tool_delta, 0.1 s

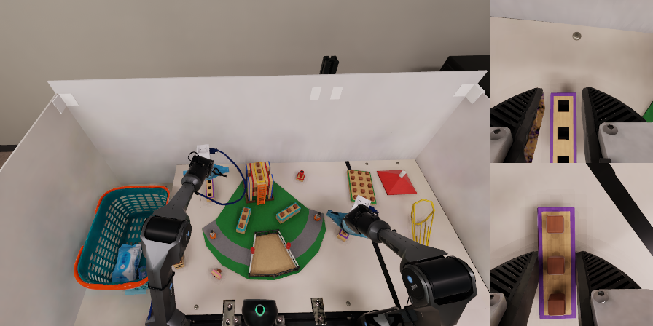R 362 877 396, 22 92 32, 83 0 -56, 31. L -158 821 600, -6 86 50, 99 0 12, 33. Camera 905, -1 78 63, 100 1 0

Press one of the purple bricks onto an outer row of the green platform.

R508497490500500498469 L500500500500500500501
